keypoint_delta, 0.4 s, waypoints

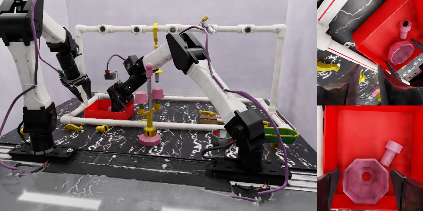R -187 338 985, -75 65 12, 16 0 99, 91. L -307 275 948, 15 93 33, 71 -33 62, 32. Camera 383, 0 31 95, 100 0 0

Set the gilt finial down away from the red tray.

R504472498504507502514507509 L500500500503498504497501499
